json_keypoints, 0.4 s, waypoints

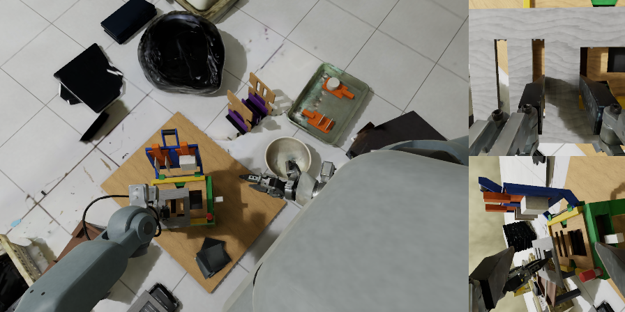R 243 -136 303, 83 38 -40, -37 -17 -91, 78. L 390 91 231, 20 -18 -96, -68 -73 0, 30. Camera 123 51 1200, 21 -23 -95, -75 -67 0
{"right": {"points": [142.8, -181.4, 352.0, 260.6, -127.6, 348.1, 224.6, -144.0, 258.7]}, "left": {"points": [365.3, 113.4, 346.4, 372.9, 72.9, 231.0, 406.8, 109.6, 231.1]}}

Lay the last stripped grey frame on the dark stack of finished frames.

{"right": {"points": [142.8, -181.6, 351.9, 260.6, -127.8, 348.1, 224.5, -144.2, 258.5]}, "left": {"points": [334.5, 169.2, 346.5, 354.4, 139.9, 231.4, 366.5, 155.8, 231.2]}}
